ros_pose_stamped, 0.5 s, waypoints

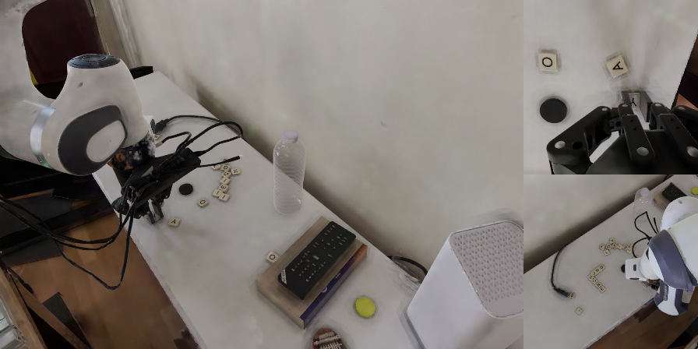R 340 -103 15, 0 0 -100, -100 -4 0, 18. Camera 177 -588 575, 51 50 -70, 69 -73 -3
pose: {position: {x: 0.3396, y: -0.1027, z: 0.0152}, orientation: {x: 0.721, y: -0.693, z: -0.001, w: 0.000}}
gripper: {position: 0.0176}

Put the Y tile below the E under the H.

pose: {position: {x: 0.3438, y: -0.0909, z: 0.0502}, orientation: {x: 0.651, y: -0.759, z: -0.004, w: 0.002}}
gripper: {position: 0.0003}
